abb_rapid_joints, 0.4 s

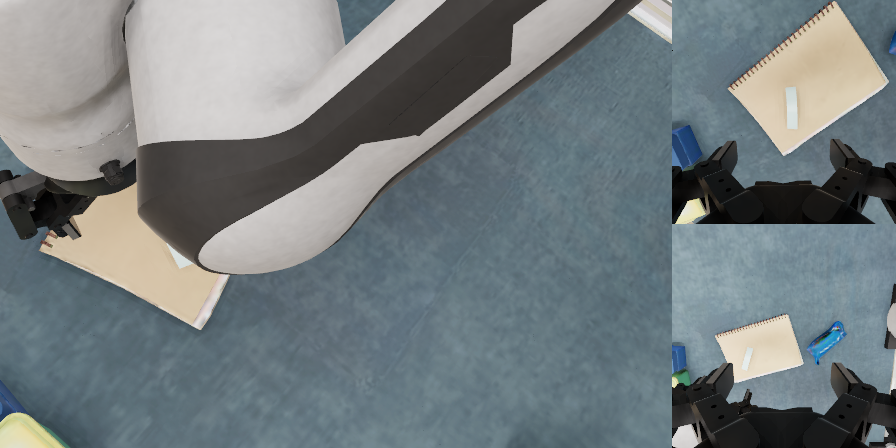R joints 1 -41 0 -153 0 113 46, 336 -246 322, 3 1 -100, -100 0 -3, 85. L joints -43 17 4 -119 -2 138 27, 459 -123 145, 2 -2 -100, -94 34 -2, 85. Camera 518 125 790, -21 -19 -96, -68 74 0
T_ROB_R: MoveAbsJ [0.8,-41.2,-0.4,-152.6,0.3,112.9,45.7], vmax, fine, tool0;
T_ROB_R: g_MoveTo 84.9;
T_ROB_L: MoveAbsJ [-43.5,17.3,4.0,-119.3,-1.9,138.2,27.1], vmax, fine, tool0;
T_ROB_L: g_MoveTo 84.9;

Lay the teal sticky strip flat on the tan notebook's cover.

T_ROB_L: MoveAbsJ [-43.7,16.4,4.1,-120.3,-1.7,136.7,25.8], vmax, fine, tool0;
